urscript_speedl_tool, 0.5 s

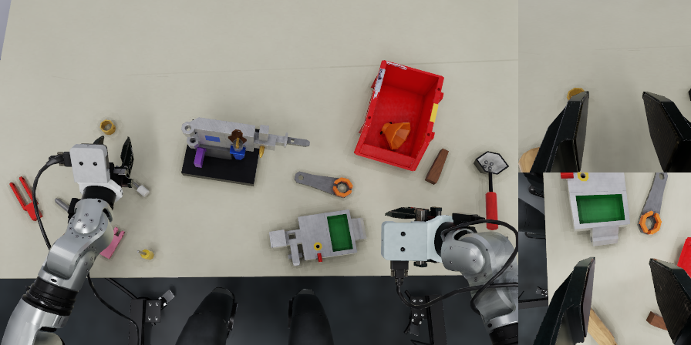R 203 702 97, -46 85 25, 1 -28 96, 41. L -244 733 249, 3 35 94, 100 0 -3, 40. Camera 823, 0 97 26, 100 0 0

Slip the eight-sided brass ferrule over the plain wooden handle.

speedl(in_tool([-0.075, -0.041, 0.015, 0.27, -0.47, -0.23]), a=5) # right
rq_move(126) # right
speedl(in_tool([-0.013, -0.058, 0.059, -0.16, -0.23, 0.08]), a=5) # left
rq_move(126) # left
